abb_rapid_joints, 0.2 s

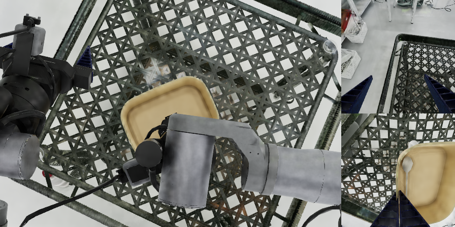R joints -54 -29 70 -109 -39 89 -121, 285 -26 137, 14 8 -99, 87 48 16, 4. L joints 3 7 0 -119 14 53 97, 442 211 207, 81 -14 -57, -16 -99 2, 103. Camera 166 -16 1118, 18 2 -98, 9 -100 0
T_ROB_R: MoveAbsJ [-53.9,-28.6,70.5,-109.4,-38.5,89.3,-120.9], vmax, fine, tool0;
T_ROB_R: g_MoveTo 3.7;
T_ROB_L: MoveAbsJ [3.1,7.2,0.4,-119.2,13.9,53.4,96.8], vmax, fine, tool0;
T_ROB_L: g_MoveTo 103.4;

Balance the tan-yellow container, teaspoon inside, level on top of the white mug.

T_ROB_R: MoveAbsJ [-54.6,-27.3,70.6,-108.4,-38.7,89.5,-121.4], vmax, fine, tool0;
T_ROB_R: g_MoveTo 0.0;
